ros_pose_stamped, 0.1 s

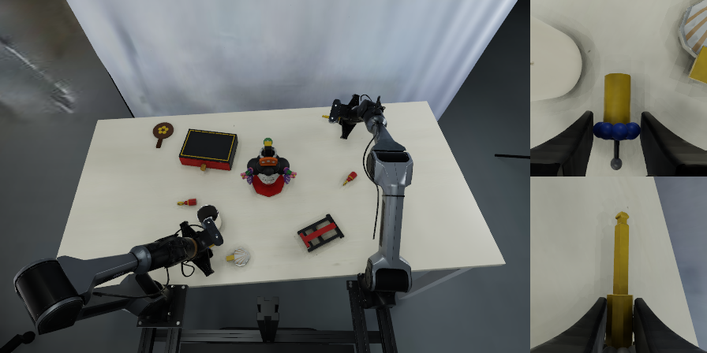R 621 -322 58, 58 14 -81, 80 -32 51, 18. L 146 176 54, 36 -18 -91, -85 -47 -25, 32. Camera -161 4 934, 53 -2 -85, -5 -100 -1
right_pose: {position: {x: 0.6208, y: -0.3218, z: 0.0581}, orientation: {x: 0.761, y: 0.569, z: 0.285, w: 0.124}}
right_gripper: {position: 0.0180}
left_pose: {position: {x: 0.1464, y: 0.1765, z: 0.0536}, orientation: {x: -0.832, y: 0.514, z: -0.207, w: 0.020}}
left_gripper: {position: 0.0316}

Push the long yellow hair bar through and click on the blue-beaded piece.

right_pose: {position: {x: 0.6166, y: -0.3111, z: 0.0640}, orientation: {x: 0.757, y: 0.574, z: 0.288, w: 0.122}}
right_gripper: {position: 0.0033}
left_pose: {position: {x: 0.1497, y: 0.1742, z: 0.0641}, orientation: {x: -0.825, y: 0.519, z: -0.223, w: 0.015}}
left_gripper: {position: 0.0200}
